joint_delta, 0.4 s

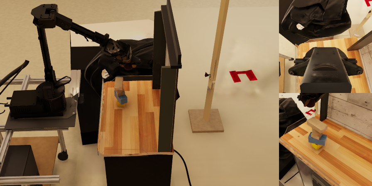R joints 0 1 31 -136 -59 76, 284 96 155, 10 60 -79, 99 -17 0, 31. Camera 248 -1024 966, 5 76 -65, 100 -7 0

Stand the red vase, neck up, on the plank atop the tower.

R409435548477450458493
